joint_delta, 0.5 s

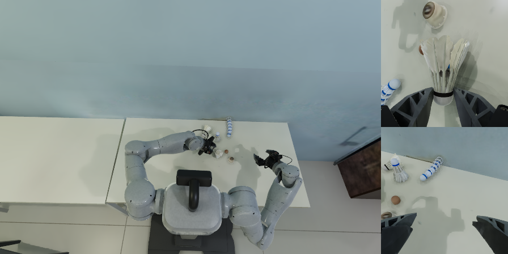R joints -110 -67 138 -114 -3 38 70, 362 -415 133, 76 28 -58, 36 -93 2, 79. L joints 24 -67 3 -87 7 9 -37, 429 -136 35, 20 -60 -77, -58 56 -59, 23. Camera -156 17 1245, 52 1 -85, 5 -100 2

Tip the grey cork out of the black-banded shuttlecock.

L501526574360679658591489
